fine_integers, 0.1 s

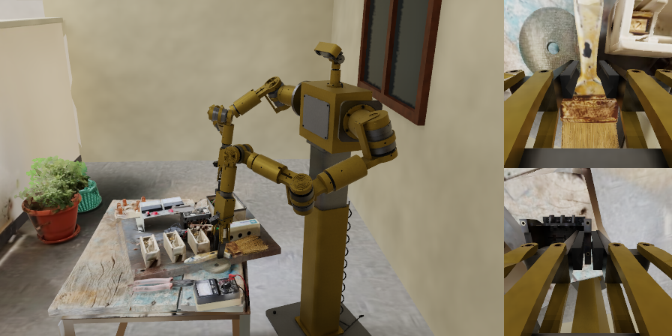R 396 -265 29, 12 -8 -99, -53 -85 0, 9. L 564 283 20, 16 1 -99, 12 -99 1, 28. Camera 937 1677 876, -32 -88 -34, -94 34 0
39586,-26476,2901,29748,-8555,2133,926,56408,28263,1966,-31209,-1963,-2483,2814

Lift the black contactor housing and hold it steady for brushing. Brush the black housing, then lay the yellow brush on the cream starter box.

39626,-26401,4454,29752,-8557,2158,0,56229,28257,3417,-31201,-1953,-2474,0
